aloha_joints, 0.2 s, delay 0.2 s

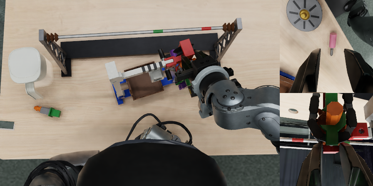R joints -39 -40 20 -32 -87 -59 60, 295 -76 227, 68 25 -69, -34 94 0, 20. L joints -35 12 -79 -4 68 55 -90, 121 -5 53, -4 3 -100, -84 54 5, 32. Camera 109 20 821, 18 0 -98, 2 -100 0
[-0.611, 0.214, -1.386, -0.075, 1.185, 0.965, -1.572, 0.39, -0.677, -0.707, 0.341, -0.563, -1.520, -1.036, 1.046, 0.24]

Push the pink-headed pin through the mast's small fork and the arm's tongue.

[-0.607, 0.218, -1.401, -0.088, 1.187, 0.965, -1.564, 0.40, -0.677, -0.707, 0.341, -0.563, -1.520, -1.036, 1.046, 0.00]
